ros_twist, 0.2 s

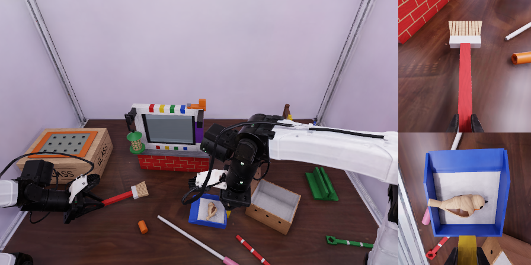R 181 -84 144, 2 15 -99, 99 -10 1, 20. L 236 302 54, 34 -71 -61, -91 -41 -2, 13. Camera -158 -20 663, 77 2 -64, 2 -100 -1

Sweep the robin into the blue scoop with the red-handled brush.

right_twist: {linear: {x: -0.045, y: -0.109, z: 0.046}, angular: {x: -0.02, y: 0.03, z: -0.01}}
right_gripper: {position: 0.000}
left_twist: {linear: {x: -0.012, y: 0.009, z: -0.042}, angular: {x: 0.01, y: -0.02, z: 0.05}}
left_gripper: {position: 0.000}
